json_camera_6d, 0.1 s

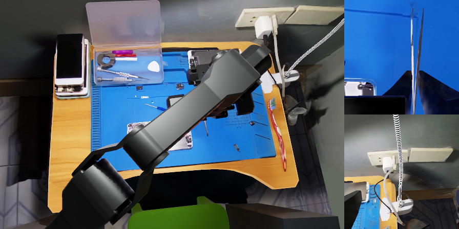R 343 -101 411, -10 -58 81, 99 -1 12, 86. L 78 -3 626, -8 23 97, 98 -14 11, 4. Camera 614, 10 -26 -96
{"right": {"position": [0.343, -0.101, 0.411], "rotation": [0.057, -0.817, -0.574, 0.993, -0.013, 0.117], "gripper": 0.086}, "left": {"position": [0.078, -0.003, 0.626], "rotation": [-0.164, -0.963, 0.215, 0.983, -0.143, 0.112], "gripper": 0.004}}

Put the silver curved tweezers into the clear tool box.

{"right": {"position": [0.343, -0.101, 0.411], "rotation": [0.056, -0.816, -0.575, 0.993, -0.015, 0.118], "gripper": 0.086}, "left": {"position": [0.078, -0.006, 0.617], "rotation": [-0.172, -0.962, 0.211, 0.982, -0.151, 0.111], "gripper": 0.000}}
